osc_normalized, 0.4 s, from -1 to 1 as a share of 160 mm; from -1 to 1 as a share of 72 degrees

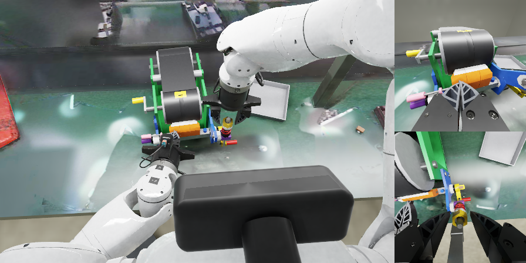R 420 -62 213, -4 2 -100, -8 -100 -1, 43. L 432 95 136, 89 -16 -42, -18 -98 0, 0. Camera 11 48 872, 50 -3 -87, -5 -100 0

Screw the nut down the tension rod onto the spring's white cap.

[0.004, 0.003, -0.002, 0.000, 0.000, 0.000, 1.00, 0.000, 0.000, 0.000, 0.000, 0.000, 0.000, 1.00]
